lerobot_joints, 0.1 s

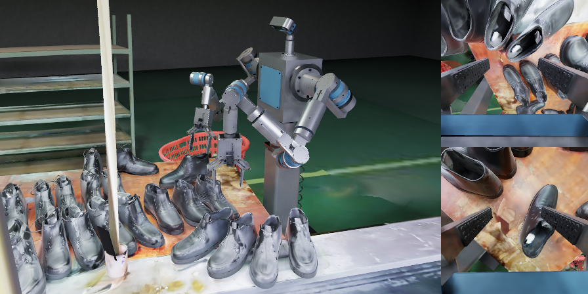R joints 143 -86 -117 -99 38 122 8, 411 -104 183, 25 23 -94, 61 -79 -3, 92. L joints -132 -67 110 -101 -54 128 -113, 457 402 232, -4 -17 -98, 96 -26 1, 91. Camera 956 1671 887, -33 -88 -34, -94 35 0
{"right_j1.pos": 143.0, "right_j2.pos": -86.1, "right_j3.pos": -116.7, "right_j4.pos": -99.3, "right_j5.pos": 38.0, "right_j6.pos": 121.6, "right_j7.pos": 8.3, "right_grip.pos": 98, "left_j1.pos": -132.3, "left_j2.pos": -67.2, "left_j3.pos": 109.8, "left_j4.pos": -101.4, "left_j5.pos": -53.5, "left_j6.pos": 127.8, "left_j7.pos": -113.2, "left_grip.pos": 97}

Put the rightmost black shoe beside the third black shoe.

{"right_j1.pos": 141.2, "right_j2.pos": -85.3, "right_j3.pos": -114.7, "right_j4.pos": -104.2, "right_j5.pos": 31.2, "right_j6.pos": 128.5, "right_j7.pos": 20.6, "right_grip.pos": 100, "left_j1.pos": -132.3, "left_j2.pos": -67.2, "left_j3.pos": 109.8, "left_j4.pos": -101.4, "left_j5.pos": -53.5, "left_j6.pos": 127.8, "left_j7.pos": -113.2, "left_grip.pos": 100}
